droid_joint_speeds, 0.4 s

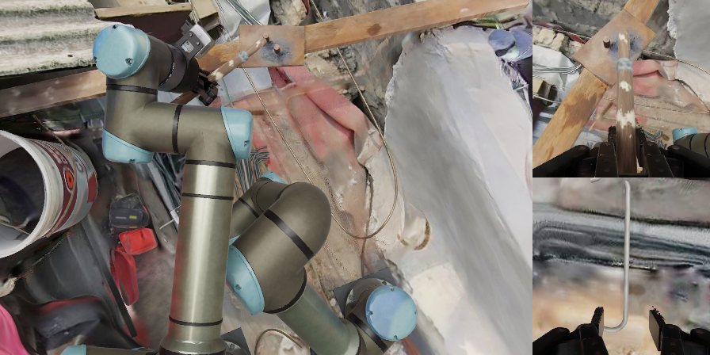R joints 113 -49 121 -171 -93 103, 450 111 -21, 17 2 -99, 97 18 17, 49. L joints 63 -82 73 -96 -106 -137, 571 -11 539, 10 -36 -93, -95 -31 2, 22. Camera 172 21 1499, 18 -7 -98, -37 -93 0

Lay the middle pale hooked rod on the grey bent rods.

[-0.01, 0.21, -0.08, -0.14, 0.00, -0.01, 0.47, 0.00, 0.00, 0.00, 0.00, 0.00, 0.00, 1.00]
